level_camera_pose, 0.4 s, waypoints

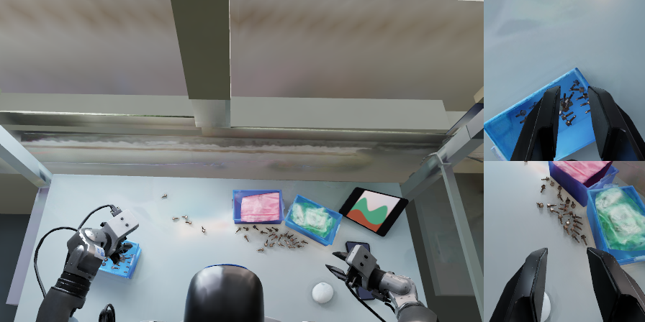R 241 900 184, -69 54 48, 58 2 81, 32. L -277 925 234, 26 93 24, 66 1 -75, 23. Camera 1031, 2 89 45, 100 -2 0
R560725296431554548558502581032 L431731308526593524566501425023

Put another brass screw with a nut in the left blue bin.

L472739310534593513544497410024
